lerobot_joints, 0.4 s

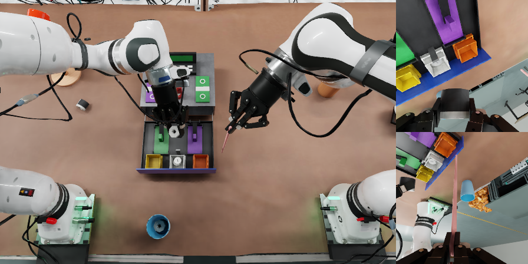R joints 9 -27 34 -138 68 101 67, 158 -61 385, -49 59 -64, -77 -64 0, 7. L joints -8 13 -38 -124 -32 108 -8, 215 103 210, -68 -21 -71, -19 -88 43, 40. Camera -99 22 1033, 36 1 -93, 0 -100 -1
{"right_j1.pos": 8.8, "right_j2.pos": -26.9, "right_j3.pos": 34.0, "right_j4.pos": -137.7, "right_j5.pos": 67.9, "right_j6.pos": 100.9, "right_j7.pos": 67.1, "right_grip.pos": 8, "left_j1.pos": -8.1, "left_j2.pos": 13.2, "left_j3.pos": -37.6, "left_j4.pos": -124.2, "left_j5.pos": -31.9, "left_j6.pos": 107.6, "left_j7.pos": -8.4, "left_grip.pos": 44}

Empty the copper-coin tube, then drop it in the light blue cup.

{"right_j1.pos": 8.8, "right_j2.pos": -26.9, "right_j3.pos": 34.0, "right_j4.pos": -137.7, "right_j5.pos": 67.9, "right_j6.pos": 100.9, "right_j7.pos": 67.1, "right_grip.pos": 0, "left_j1.pos": -12.3, "left_j2.pos": 22.6, "left_j3.pos": -37.5, "left_j4.pos": -123.0, "left_j5.pos": -40.7, "left_j6.pos": 115.0, "left_j7.pos": -24.9, "left_grip.pos": 0}
